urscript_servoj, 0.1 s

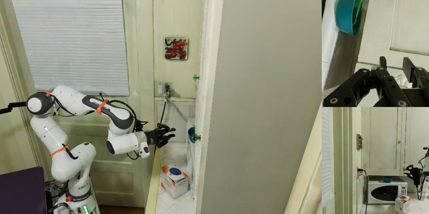R joints 127 51 -144 -161 132 130 -32, 503 -69 422, 98 14 -11, 10 11 99, 28. Camera -6 -1235 1396, 30 79 -54, 93 -36 0
servoj([2.2234, 0.8932, -2.5182, -2.8120, 2.3081, 2.2730, -0.5539])
rq_move(170)

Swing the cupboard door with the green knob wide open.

servoj([2.2613, 0.9880, -2.5870, -2.7062, 2.1665, 2.4053, -0.2993])
rq_move(138)
